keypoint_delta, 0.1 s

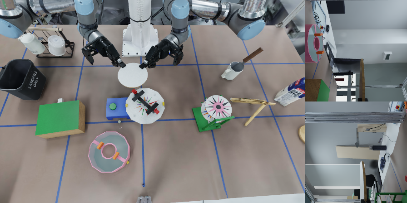R -111 540 421, 68 0 -74, 0 100 0, 4. L -22 538 417, -68 0 -74, -1 -100 0, 5. Camera 823, 4 91 42, 100 -4 0

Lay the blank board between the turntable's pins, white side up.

R500500500500479500500520500 L500500500500505500500496500
